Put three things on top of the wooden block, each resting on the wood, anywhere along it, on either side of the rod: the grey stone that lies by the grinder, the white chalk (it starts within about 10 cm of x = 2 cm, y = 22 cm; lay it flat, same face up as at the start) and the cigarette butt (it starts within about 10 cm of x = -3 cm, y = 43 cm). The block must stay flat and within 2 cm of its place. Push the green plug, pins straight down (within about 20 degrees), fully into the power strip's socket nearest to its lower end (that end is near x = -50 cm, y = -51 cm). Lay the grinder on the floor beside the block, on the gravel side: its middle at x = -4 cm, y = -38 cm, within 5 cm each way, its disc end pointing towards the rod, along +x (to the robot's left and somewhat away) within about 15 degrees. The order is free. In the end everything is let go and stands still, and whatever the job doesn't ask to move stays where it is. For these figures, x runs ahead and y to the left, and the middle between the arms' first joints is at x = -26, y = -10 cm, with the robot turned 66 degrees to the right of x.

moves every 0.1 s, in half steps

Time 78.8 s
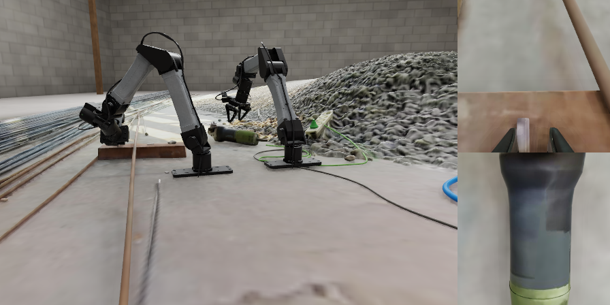C513 R509547638472595515553502585097 L393559571496552586600494508019

L491404474502498508500
L486406471503498512500
L486412473505498511500
L487418477505498511500
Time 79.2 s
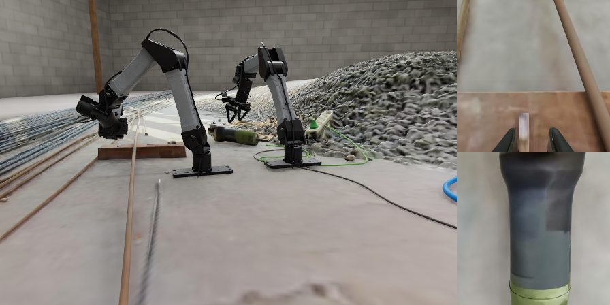C513 R509547638472595515553502585097 L393553567496553585599493508019

L488422480508500512500
L489424484508500512500
L487424485508500514500
L487424485508500514500
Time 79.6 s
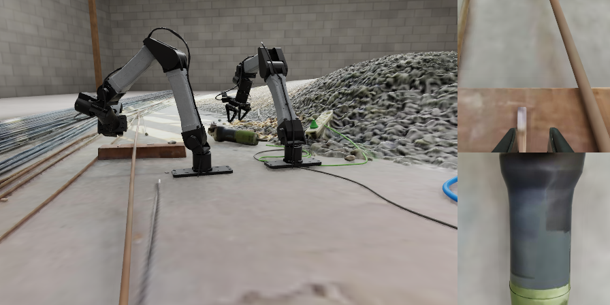C513 R509547638472595515553502585097 L393550565498554584599492508019

L486422485509498516500
L486424487509498516500
L485430492509498516500
L484434494509498516500
